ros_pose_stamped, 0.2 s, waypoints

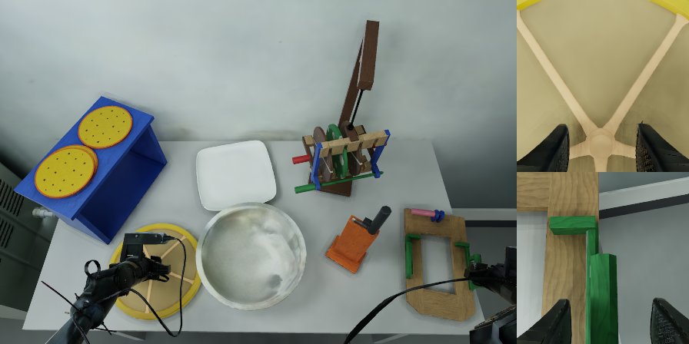R 238 -555 62, 58 -10 -81, -19 -98 -1, 42. L 252 286 66, 44 -2 -90, -4 -100 0, 35. Camera -2 -11 944, 51 2 -86, 0 -100 -2
right_pose: {position: {x: 0.2381, y: -0.5549, z: 0.0622}, orientation: {x: 0.947, y: -0.093, z: 0.307, w: 0.023}}
right_gripper: {position: 0.0423}
left_pose: {position: {x: 0.2521, y: 0.2858, z: 0.0657}, orientation: {x: 0.974, y: -0.018, z: 0.226, w: 0.005}}
left_gripper: {position: 0.0352}

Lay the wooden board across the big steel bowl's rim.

right_pose: {position: {x: 0.2400, y: -0.5518, z: 0.0532}, orientation: {x: 0.948, y: -0.092, z: 0.303, w: 0.027}}
right_gripper: {position: 0.0422}
left_pose: {position: {x: 0.2411, y: 0.2859, z: 0.0751}, orientation: {x: 0.976, y: -0.018, z: 0.217, w: 0.004}}
left_gripper: {position: 0.0356}
